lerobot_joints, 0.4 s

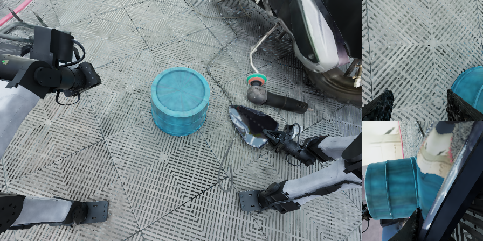R joints -50 113 40 -35 -77 -17, 267 -409 51, 70 68 -22, -17 -13 -98, 6. L joints -15 95 98 -61 -6 -36, 406 263 260, 54 -3 -84, 32 -92 23, 50. Camera 50 6 744, 39 -6 -92, -6 -100 4
{"right_j1.pos": -49.8, "right_j2.pos": 112.6, "right_j3.pos": 39.7, "right_j4.pos": -34.6, "right_j5.pos": -77.4, "right_j6.pos": -17.1, "right_grip.pos": 7, "left_j1.pos": -15.0, "left_j2.pos": 95.3, "left_j3.pos": 97.8, "left_j4.pos": -60.5, "left_j5.pos": -6.3, "left_j6.pos": -36.1, "left_grip.pos": 54}

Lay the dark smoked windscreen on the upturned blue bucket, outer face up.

{"right_j1.pos": -49.9, "right_j2.pos": 112.8, "right_j3.pos": 39.8, "right_j4.pos": -34.6, "right_j5.pos": -75.8, "right_j6.pos": -17.1, "right_grip.pos": 0, "left_j1.pos": -15.0, "left_j2.pos": 95.3, "left_j3.pos": 97.8, "left_j4.pos": -60.5, "left_j5.pos": -6.3, "left_j6.pos": -36.1, "left_grip.pos": 55}
